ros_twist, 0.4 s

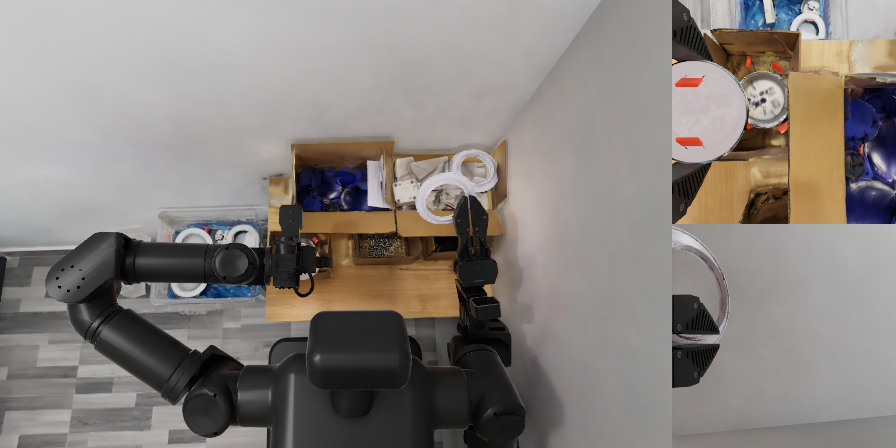R 367 -251 365, 87 13 47, 9 -99 10, 9. L 286 106 156, 14 -1 -99, -4 -100 0, 87. Camera 59 19 1176, 31 1 -95, -1 -100 -1

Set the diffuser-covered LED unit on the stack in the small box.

right_twist: {linear: {x: 0.000, y: 0.000, z: 0.000}, angular: {x: 0.00, y: 0.00, z: 0.00}}
right_gripper: {position: 0.000}
left_twist: {linear: {x: 0.060, y: 0.030, z: -0.093}, angular: {x: 0.01, y: 0.00, z: 0.00}}
left_gripper: {position: 0.066}
